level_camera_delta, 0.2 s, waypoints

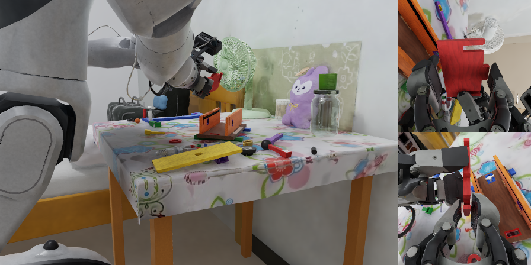R 14 55 912, 35 27 90, 79 44 -43, 12. L 35 40 949, 88 39 -28, 26 -88 -40, 64. Camera 207, 0 20 98, 100 0 0

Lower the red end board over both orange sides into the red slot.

R501500500500500500488 L500500500500500500464
